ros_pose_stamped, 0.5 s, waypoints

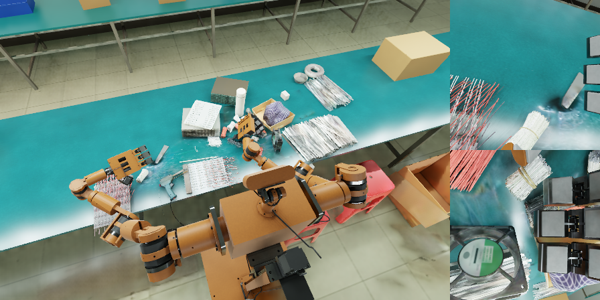R 632 -260 40, -36 -56 -75, -43 81 -40, 25, tips -134 -55 129, -130 -91 124, -99 -111 122, -78 -137 109. L 550 530 135, 38 39 -84, 87 -45 19, 96, tips -132 48 138, -189 155 122, -164 185 119, -136 209 108. Camera -209 223 1281, 53 -17 -83, -30 -95 1
right_pose: {position: {x: 0.6319, y: -0.2601, z: 0.0401}, orientation: {x: 0.167, y: -0.920, z: 0.260, w: 0.242}}
right_gripper: {position: 0.0248}
right_thumb: {thumb_x: -0.1338, thumb_y: -0.0548, thumb_z: 0.1293}
right_index: {index_x: -0.1301, index_y: -0.0912, index_z: 0.1245}
right_middle: {middle_x: -0.0993, middle_y: -0.1115, middle_z: 0.1220}
right_ring: {ring_x: -0.0785, ring_y: -0.1372, ring_z: 0.1092}
left_pose: {position: {x: 0.5500, y: 0.5303, z: 0.1349}, orientation: {x: -0.803, y: -0.522, z: -0.278, w: 0.063}}
left_gripper: {position: 0.0963}
left_thumb: {thumb_x: -0.1316, thumb_y: 0.0478, thumb_z: 0.1377}
left_index: {index_x: -0.1885, index_y: 0.1555, index_z: 0.1219}
left_middle: {middle_x: -0.1641, middle_y: 0.1849, middle_z: 0.1195}
left_ring: {ring_x: -0.1361, ring_y: 0.2092, ring_z: 0.1079}

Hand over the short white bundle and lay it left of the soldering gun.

right_pose: {position: {x: 0.6333, y: -0.2616, z: 0.0956}, orientation: {x: 0.165, y: -0.921, z: 0.259, w: 0.240}}
right_gripper: {position: 0.0243}
right_thumb: {thumb_x: -0.1337, thumb_y: -0.0548, thumb_z: 0.1294}
right_index: {index_x: -0.1297, index_y: -0.0910, index_z: 0.1251}
right_ring: {ring_x: -0.0792, ring_y: -0.1378, ring_z: 0.1093}
left_pose: {position: {x: 0.5491, y: 0.5303, z: 0.1326}, orientation: {x: -0.803, y: -0.523, z: -0.278, w: 0.060}}
left_gripper: {position: 0.0956}
left_thumb: {thumb_x: -0.1314, thumb_y: 0.0479, thumb_z: 0.1377}
left_index: {index_x: -0.1882, index_y: 0.1552, index_z: 0.1221}
left_ring: {ring_x: -0.1356, ring_y: 0.2087, ring_z: 0.1082}
